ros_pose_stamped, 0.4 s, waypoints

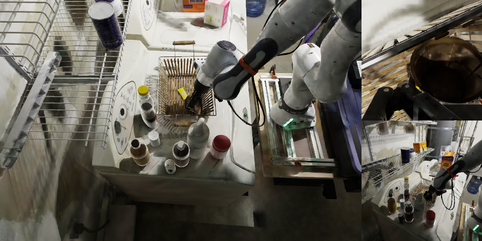R 476 22 36, 35 15 -93, 31 91 26, 77. Camera 497 575 965, 2 -45 -89, -100 -3 -1
pose: {position: {x: 0.4765, y: 0.0221, z: 0.0363}, orientation: {x: 0.179, y: 0.965, z: 0.107, w: 0.160}}
gripper: {position: 0.0767}

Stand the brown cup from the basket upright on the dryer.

pose: {position: {x: 0.4774, y: 0.0202, z: 0.0569}, orientation: {x: 0.186, y: 0.964, z: 0.109, w: 0.157}}
gripper: {position: 0.0366}
